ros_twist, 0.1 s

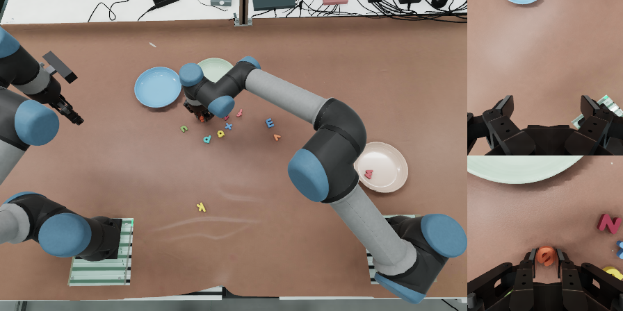R 477 182 25, 0 0 -100, -38 -92 0, 23. L 337 522 332, 0 2 -100, -68 -73 -2, 85. Camera -50 36 1046, 33 2 -94, 0 -100 -2

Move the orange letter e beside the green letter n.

right_twist: {linear: {x: 0.000, y: 0.005, z: -0.001}, angular: {x: 0.00, y: 0.00, z: 0.00}}
right_gripper: {position: 0.037}
left_twist: {linear: {x: 0.000, y: 0.000, z: 0.000}, angular: {x: 0.00, y: 0.00, z: 0.00}}
left_gripper: {position: 0.085}
